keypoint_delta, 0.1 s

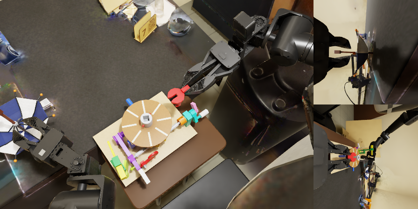R 82 626 340, -78 27 -56, -58 1 81, 13. L -379 668 242, -83 24 50, -51 0 -86, 27. Camera 787, 0 91 42, 100 0 0

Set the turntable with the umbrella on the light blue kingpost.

R500500500492500511507499490 L494501504498500495503500503
